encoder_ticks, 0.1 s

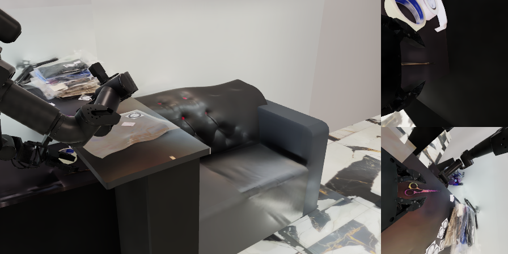R joints -56 -16 61 -89 -18 23 78, 337 159 379, -48 67 -56, 81 58 0, 42. L joints 29 18 0 -80 16 -16 -6, 318 328 42, 87 -6 -50, -7 -100 0, 103. Camera 52 -1306 944, 43 80 -41, 88 -48 0
1411,1867,2738,1030,1846,2305,2936,42,2382,2252,2049,1138,2232,1868,1981,103

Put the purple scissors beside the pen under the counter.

1411,1868,2737,1028,1843,2304,2936,43,2382,2252,2049,1138,2232,1868,1981,103
